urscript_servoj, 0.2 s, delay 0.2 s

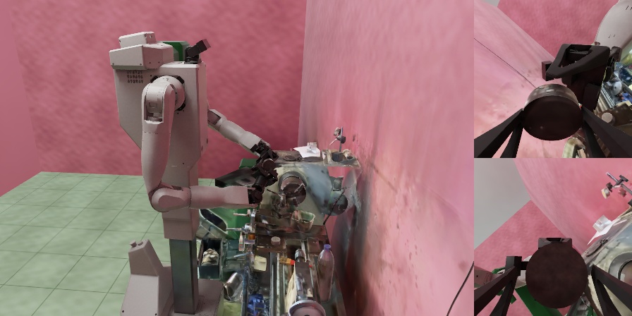R joints 4 -11 26 90 -58 -12 57, 448 84 355, 28 84 47, 74 12 -66, 88. L joints 7 53 -39 -102 0 -45 23, 450 103 358, 15 -99 -2, -65 -9 -75, 65. Torso joints -79. Base. Head 5 60. Camera 500 -1634 1024, -12 93 -34, 99 12 0
servoj([0.0755, -0.1976, 0.4612, 1.5701, -1.0078, -0.2116, 0.9870]) # right
rq_move(5) # right
servoj([0.1273, 0.9281, -0.6732, -1.7739, 0.0006, -0.7818, 0.4000]) # left
rq_move(70) # left
set_torso([-0.079])
set_base([0.000, 0.000, 0.0000])
set_head([0.0891, 1.0492])

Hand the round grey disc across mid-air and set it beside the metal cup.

servoj([0.0712, -0.1963, 0.4631, 1.5704, -1.0032, -0.2103, 0.9766]) # right
rq_move(183) # right
servoj([0.1273, 0.9280, -0.6736, -1.7728, 0.0010, -0.7849, 0.3984]) # left
rq_move(186) # left
set_head([0.0890, 1.0510])
